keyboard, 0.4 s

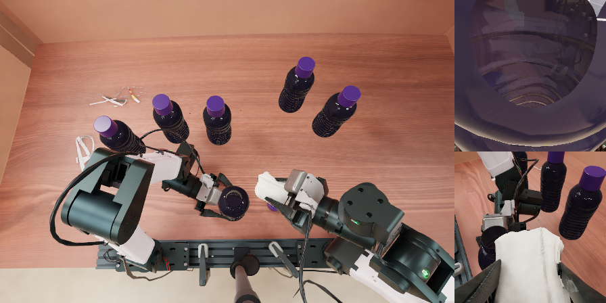R 91 523 84, -76 46 46, 51 0 86, 44. L -3 702 78, 90 22 -38, -39 -2 -92, 76. Camera 787, -2 95 31, 100 2 0

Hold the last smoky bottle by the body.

R> a6 f26 w41 k1 e6 l1 x5 L> x6
